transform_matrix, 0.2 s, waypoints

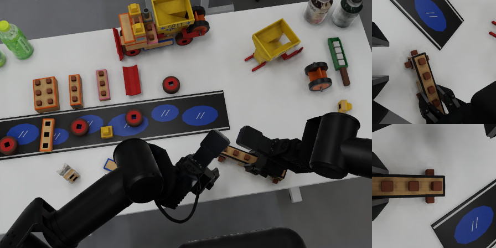R 350 -165 41, 20 33 -92, 85 -52 0, 31. L 341 -33 107, 31 -39 -87, -78 -63 0, 41. Camera 140 51 1113, 30 -5 -95, -16 -99 0
right matrix: 0.477 0.855 0.204 0.350 0.787 -0.519 0.334 -0.165 0.391 0.002 -0.920 0.041; gripper: 0.031
left matrix: 0.546 -0.778 0.313 0.341 -0.675 -0.629 -0.387 -0.033 0.497 0.000 -0.868 0.107; gripper: 0.041

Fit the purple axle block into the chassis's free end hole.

right matrix: 0.483 0.854 0.192 0.348 0.791 -0.520 0.324 -0.167 0.376 -0.005 -0.927 0.046; gripper: 0.001
left matrix: 0.545 -0.778 0.313 0.341 -0.675 -0.629 -0.387 -0.033 0.498 -0.001 -0.867 0.107
